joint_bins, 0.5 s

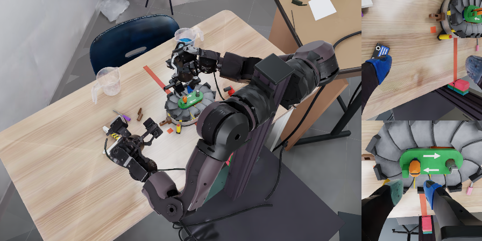R joints 50 -6 -43 54 24 -44 -87, 325 15 122, 0 -1 -100, -6 -100 1, 26. L joints 12 -47 -16 96 -81 -13 66, 239 243 155, 41 -51 -75, -7 -84 53, 92. Camera -261 462 1105, 43 -31 -85, -59 -81 0

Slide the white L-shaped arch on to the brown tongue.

128 128 128 128 128 128 128 71 128 133 138 151 193 127 111 255
